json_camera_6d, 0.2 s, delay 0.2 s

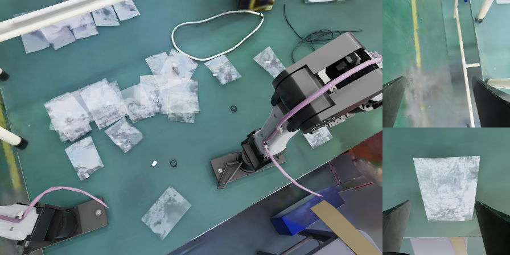R 368 -16 729, -16 8 98, 91 -37 18, 87. L -672 -22 419, -30 -52 80, 94 -30 16, 87. Camera 709, 1 -38 -92
{"right": {"position": [0.368, -0.016, 0.729], "rotation": [-0.374, -0.927, 0.015, 0.913, -0.365, 0.182], "gripper": 0.087}, "left": {"position": [-0.672, -0.022, 0.419], "rotation": [-0.158, -0.798, -0.581, 0.941, -0.300, 0.156], "gripper": 0.087}}

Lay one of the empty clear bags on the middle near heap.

{"right": {"position": [0.374, -0.010, 0.737], "rotation": [-0.419, -0.908, 0.002, 0.894, -0.412, 0.177], "gripper": 0.087}, "left": {"position": [-0.672, -0.022, 0.419], "rotation": [-0.158, -0.798, -0.581, 0.941, -0.300, 0.156], "gripper": 0.087}}
